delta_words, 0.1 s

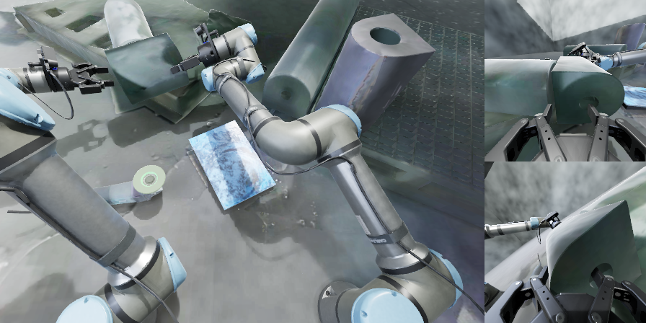R -245 541 686, -92 24 -31, -15 53 84, 88. L -465 546 653, 82 30 49, 51 0 -86, 76. Camera 745, 2 87 49, 100 -2 0

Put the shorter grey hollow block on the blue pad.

R tipaway 0 close 1 L right 2 down 1 away 2 tipaway 1 tipright 1 close 1
